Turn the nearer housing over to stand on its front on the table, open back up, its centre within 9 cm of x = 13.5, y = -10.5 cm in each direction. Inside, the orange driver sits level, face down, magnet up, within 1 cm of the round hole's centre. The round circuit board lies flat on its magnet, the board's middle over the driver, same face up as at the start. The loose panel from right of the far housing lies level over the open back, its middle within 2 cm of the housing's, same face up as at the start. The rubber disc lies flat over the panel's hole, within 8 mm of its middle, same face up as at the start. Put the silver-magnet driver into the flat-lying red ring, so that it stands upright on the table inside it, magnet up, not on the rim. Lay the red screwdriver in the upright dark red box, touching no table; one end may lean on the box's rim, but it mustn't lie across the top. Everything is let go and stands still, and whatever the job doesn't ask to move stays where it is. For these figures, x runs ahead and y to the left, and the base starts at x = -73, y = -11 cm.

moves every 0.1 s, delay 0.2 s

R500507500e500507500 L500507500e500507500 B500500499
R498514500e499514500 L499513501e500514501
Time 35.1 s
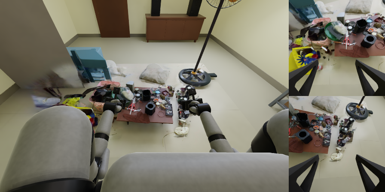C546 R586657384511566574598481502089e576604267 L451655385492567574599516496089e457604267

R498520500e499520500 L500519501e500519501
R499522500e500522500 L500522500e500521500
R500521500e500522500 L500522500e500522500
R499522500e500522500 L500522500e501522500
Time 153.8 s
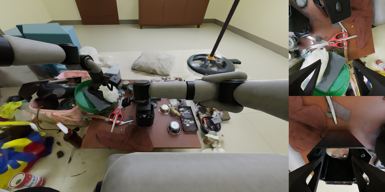C545 R503629342505600498499502600067e569557308 L454606353515599493465499406075e429514277

R539501517500502508500
R538506516499502508464
R529500519500499510464
R526498520501500509479e530501486
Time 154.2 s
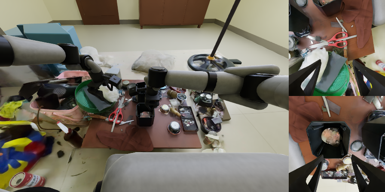C545 R512620349494600501498499600059e581551306 L454606353515599493465499406075e429514277

R526503522501501509500
R524505526500500511500
R522505527500500509500
R521514526500501509500
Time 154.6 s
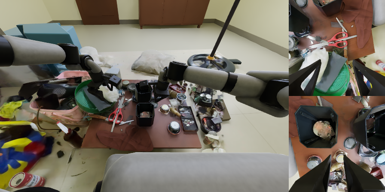C545 R519618358478598502494497600029e592553301 L454606353515599493465499406075e429514277

R513519526500500511500
R512521523499500510500
R508524522499500510500
R502525521500499511500
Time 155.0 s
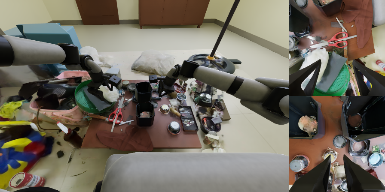C545 R526622370465593503494494600029e595559298 L454606353515599493465499406075e429514277

R498525518500499510500
R497518509500500506500
R497514509500500504500
R498512511501499504500
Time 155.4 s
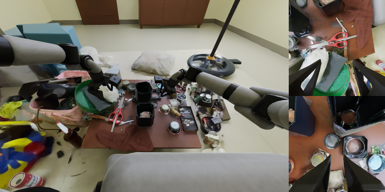C545 R529631377452588502494494600029e593566298 L454606353515599493465499406075e429514277

R500512511501500504500
R499513507500500504500
R499512505500500503500
R499509505
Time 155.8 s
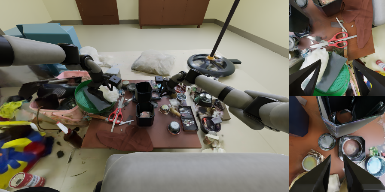C545 R528634382447585503493492599029e590569299 L454606353515599493465499406075e429514277

R499507505500500502500
R499507505
R500509504500500502500
R499508502
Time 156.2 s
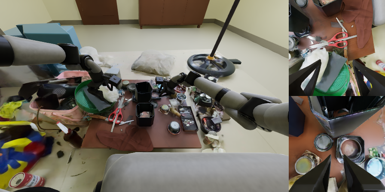C545 R528637384444583504494491599029e587571300 L454606353515599493465499406075e429514277

R499506500
R499503500
R500502500
R501502500
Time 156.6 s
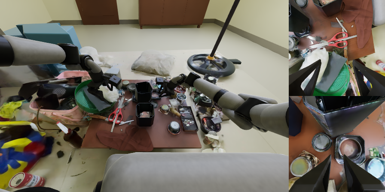C545 R527638385442582504494491599029e586572300 L454606353515599493465499406075e429514277

R501502500
hold
hold
hold
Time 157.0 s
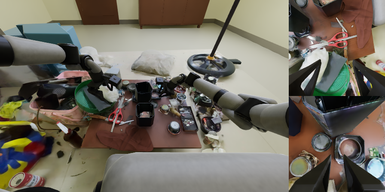C545 R528638385443582504494491599029e585572300 L454606353515599493465499406075e429514277

hold
R494508500499502501500
R490513500499504501500
R488514498500504500500
R491512500
R494510500
R493508500
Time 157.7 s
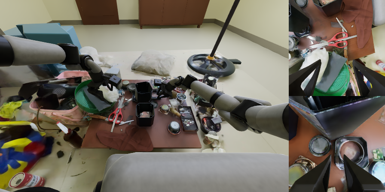C545 R525642385442581506498492600029e583574300 L454606353515599493465499406075e429514277

R494508500
R495508501
R495507500
R495505500
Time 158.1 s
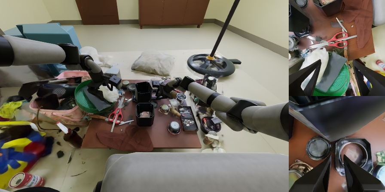C545 R523645385443582505498492600029e581575301 L454606353515599493465499406075e429514277

R496505501
R498503501500501500477
R499501502500501501477
R500501501501501500490
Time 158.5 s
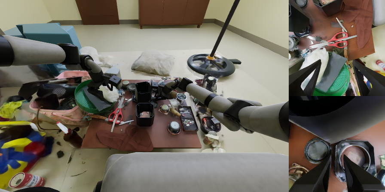C545 R521647385443582505498492600023e579576301 L454606353515599493465499406075e429514277

R500501501500501500490
R500502500500500500490
hold
hold
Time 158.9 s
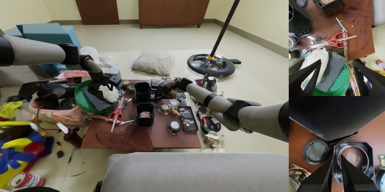C545 R521647385442582506499492600017e579576301 L454606353515599493465499406075e429514277

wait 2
R503486502
R506471503
R514463490
R524462478
R532471469
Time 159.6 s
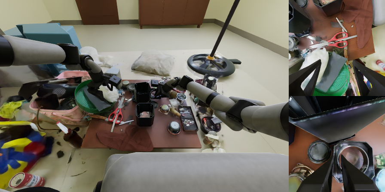C545 R521641385441581505498492600017e583574300 L454606353515599493465499406075e429514277

R534474469
R529477465
R522478460
R513488458
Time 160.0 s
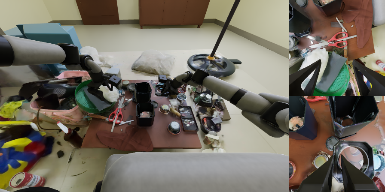C545 R530625374442581506498491600017e600567292 L454606353515599493465499406075e429514277

R507497461
R502501465
R495501466
R489500467
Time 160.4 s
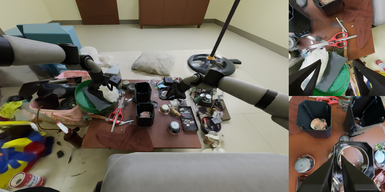C545 R533619359442581506498490600017e611559283 L454606353515599493465499406075e429514277

R485500468
R481499473
R479498477
R476497478
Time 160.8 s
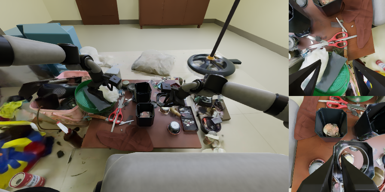C545 R528619347443582506498491600017e614557279 L454606353515599493465499406075e429514277

R484497487
R485497490
R486498491
R482496488
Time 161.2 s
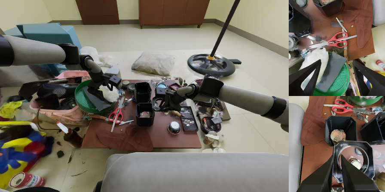C545 R522619340443582506499492600017e613558279 L454606353515599493465499406075e429514277

R485495492e496494507
R489497494e497491507
R492497497
R494498498
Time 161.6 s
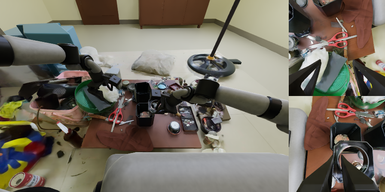C545 R517618335443582505498492600017e612558281 L454606353515599493465499406075e429514277

R493499495
R492499494
R492498495e497493505
R494497496e498492504
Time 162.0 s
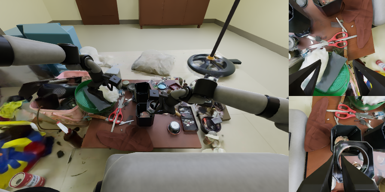C545 R515618335443582506499492600017e611558282 L454606353515599493465499406075e429514277

R498497500
R500499502
R499499502
R499499502
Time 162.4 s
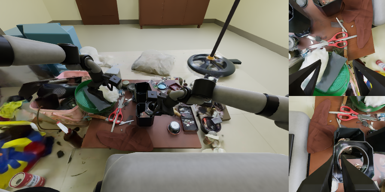C545 R513617333443582505498493600017e610556283 L454606353515599493465499406075e429514277

R499499502
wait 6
R489502501
R481504501501498501490
R478505499501497501490
R489506498
R493507498
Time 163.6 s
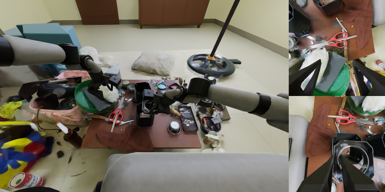C545 R508617335441581505497491600017e608558286 L454606353515599493465499406075e429514277

R495510499500499499490e495501505
R493511498e494501505
R494508499
R493506498
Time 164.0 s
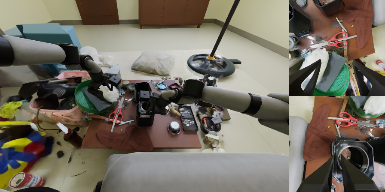C545 R505619335441581505496491600017e605560288 L454606353515599493465499406075e429514277

R494508497500499500490
R496508497
R498507498
R500508497
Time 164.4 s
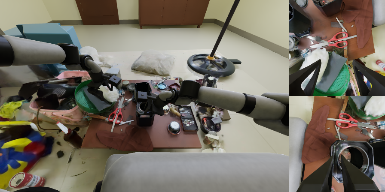C545 R502620335441580505496491599017e603561289 L454606353515599493465499406075e429514277

R500508497
R500507497
R500505497500499500514
R500504496500499500514
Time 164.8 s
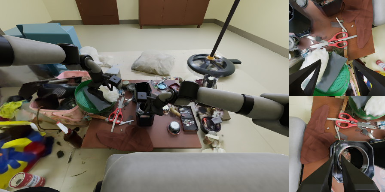C545 R502621336441581505496490599017e603562290 L454606353515599493465499406075e429514277

R501505496499499499511
R501505497
R501503499
R501502499
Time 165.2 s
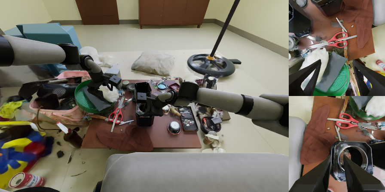C545 R501622335441580505495490599029e603562290 L454606353515599493465499406075e429514277

R500502499
R501502499
hold
hold
hold
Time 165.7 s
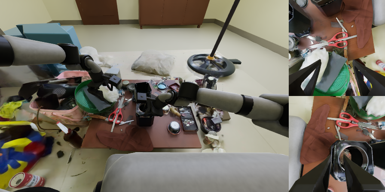C545 R501622335441581505495490599029e603562290 L454606353515599493465499406075e429514277

R500486500
R500471500
R498474500
R514485511 L513503504501501501500
R530496512 L527505508502502503500
R539496516 L538506509502503504500
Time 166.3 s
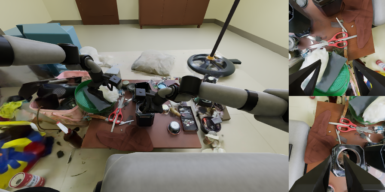C545 R501614334441580504493490599029e604558290 L453606353514599494466499406075e429514278

R525496511 L531503506502504502500
R524497510 L526503506502503503500
R529495511 L527504509503501504500
R537494517 L537505510503503504500
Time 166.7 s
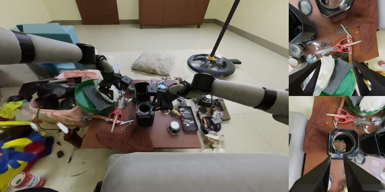C545 R513614338441581504494491599029e609553285 L465608356511599495463499407075e433515283

R527497512 L529504505502504503500
R524496510e507485491 L527503505502503503500
R528494511 L530503508502502504500
R538493517 L536505510503503504500
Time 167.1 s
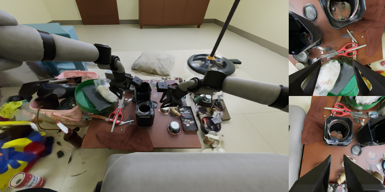C545 R523613343441581504494491599029e613548281 L475609359505600497462500408075e438516288

R525495511 L526504506502503503500e511508513
R523495510 L523503508502502503500
R528494511 L527505509502501504500
R537493517 L537509506501503504500
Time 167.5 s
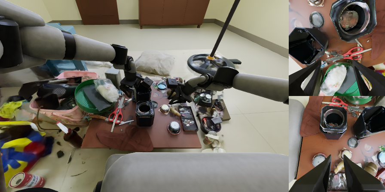C545 R534611347441581504494491599029e616543277 L486609363500600501459501409075e444517294

R526497511 L527506504500503502500
R522496508 L524504506501502503500
R527494510 L526505509502501505500
R537493516 L535507509502502505500
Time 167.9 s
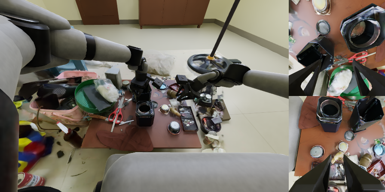C545 R545610351442581504494491599029e617540275 L497611366496600503457501410075e451520299

R525496511 L528505503501503502500
R521496509 L524509504501502503500
R526494511 L524514508502501505500
R536492516 L533518507502502505500
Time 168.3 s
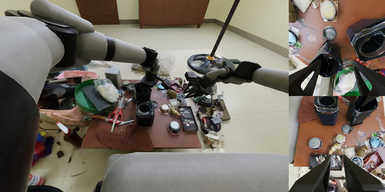C545 R556608355442581504494491599029e618539273 L508613369490599506455501411075e460523304

R523495510 L527513500500503503500
R507497503 L516520500501503503500
R498498500 L509529504502502505500
R498497501 L509535503502501505500
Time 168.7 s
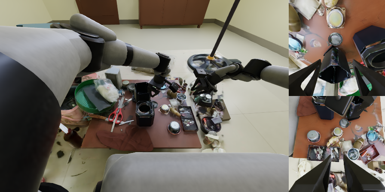C545 R567607359442581504495491599029e619539273 L518618371485599509452501412075e470528308

R498497501 L509525497501502503500
R498497501 L507520497501502502500
R499497501 L500518502502501503500
R499498501 L498519502502501503500
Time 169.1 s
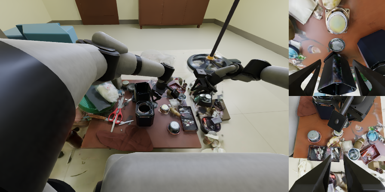C545 R566607359442581504495491599029e619539273 L520628372480598510452499413076e476535310

L500519498e502515501
L502514500e501513501
L499512499501500501500
L501508501
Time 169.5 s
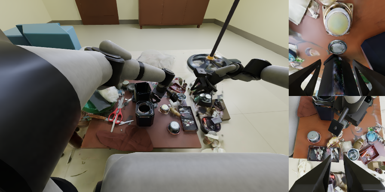C545 R566607359441581504494490599029e619539273 L519634372477597512450499413076e478539310

L502508501501501501500
L501510501
L501509500501501501500
L501506500
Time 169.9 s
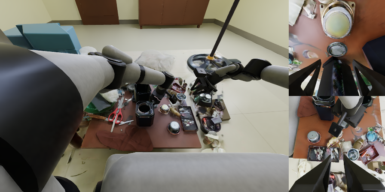C545 R566606360441581505494490599029e619539273 L519637372476596513451499413076e478541310

L502503500
L500503501
L499503501
L500503501
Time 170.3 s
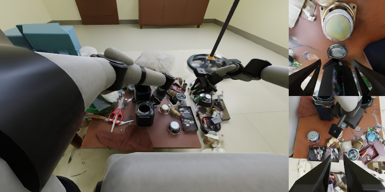C545 R566606360441581505495490599029e619539273 L520638372476596513450499413076e479542310

L500502501
L500502500
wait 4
L498509500
L496515499
L495516498
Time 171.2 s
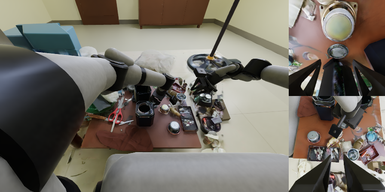C545 R566606360441581505494490599029e619539273 L520639373476596514450500413076e479543310

L497513500
L498510502
L499509501
L499508501
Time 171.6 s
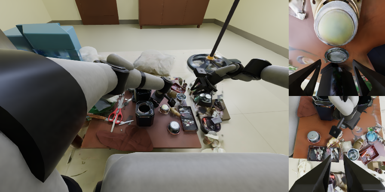C545 R566606360441581505494490599029e619539273 L518644373475596514450500413076e480546310

L499508501
L499506501
L500505501
L500504501
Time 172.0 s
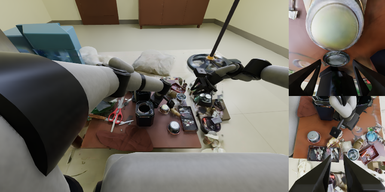C545 R566606360441581505494490599029e619539273 L517648373475596514450499413076e480548310

L500503501
L500503500
L499503500500500500481
L499503500500500500481
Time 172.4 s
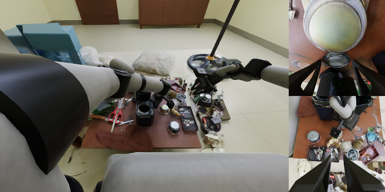C545 R566606360441581505494490599029e619539273 L517648373475596514450500414075e481549310

L500502500500499499491
L499502499499499500492
L499502499499500500492
L498503499499499500492
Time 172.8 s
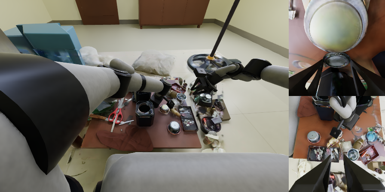C545 R566606360441581505494490599029e619539273 L517648373475596514449500414065e481549310

L499502499
L499502499
L498503499
L498503499
L498503498
L498503498
L500502498
